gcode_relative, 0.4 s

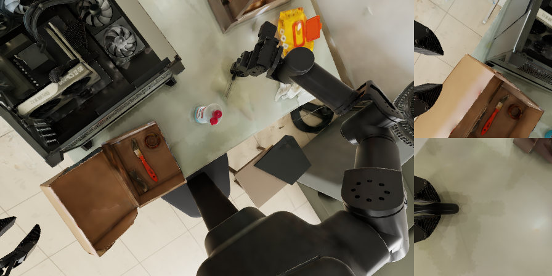R 361 -357 24, 0 1 -100, -77 -64 0, 17. L 289 408 325, 16 -25 -96, -85 -53 0, 42. Camera 361 21 870, -20 -15 -97, -48 -85 24

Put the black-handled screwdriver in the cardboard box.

T1 G91 G1 X0.4 Y-0.5 Z54.8 A-0.1 B-0.3 C0.1 S4.5
